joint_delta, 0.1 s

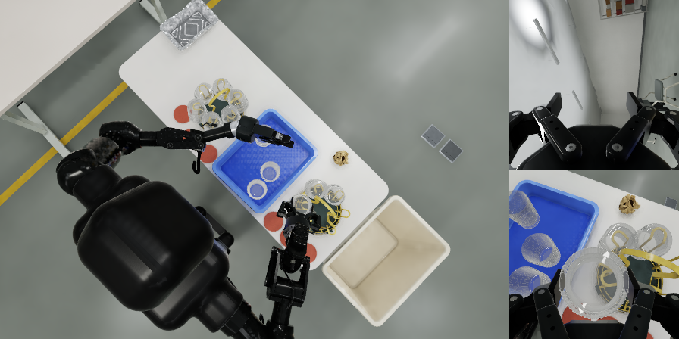R joints 4 -61 69 116 -102 39 -9, 349 -238 265, 56 25 -79, 40 -92 0, 68. L joints -24 10 -44 -85 69 -13 -26, 432 -80 451, 43 -89 19, 20 -11 -97, 86. Camera 211 -150 1388, 9 9 -99, 72 -70 0

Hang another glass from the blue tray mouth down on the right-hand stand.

R500501499500499500499486 L497502506503507499506501
